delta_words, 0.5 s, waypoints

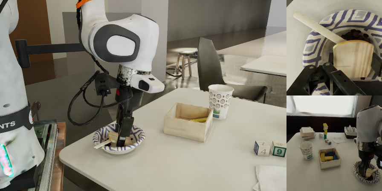R -70 353 598, -23 97 -8, -18 4 98, 64. Camera 376, 0 34 94, 100 0 0

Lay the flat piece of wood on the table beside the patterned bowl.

R right 13 up 52 tipaway 2 tipright 7 close 40
